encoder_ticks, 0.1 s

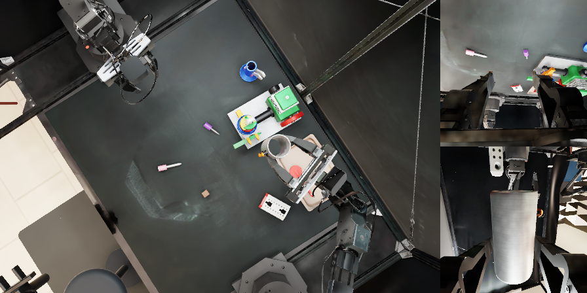R joints -57 -1 26 95 77 -117, 213 -81 311, -33 94 0, -94 -33 1, 52. L joints 5 -51 51 7 56 -6, 39 246 199, 10 -57 -81, 98 18 0, 52. Camera 92 -31 1059, 2 3 -100, 84 -55 0
1400,2035,2346,3131,2925,721,52,2102,1468,2634,2122,2683,1983,52

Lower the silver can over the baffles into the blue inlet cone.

1438,2064,2310,3147,2895,719,10,2102,1468,2634,2122,2683,1983,53
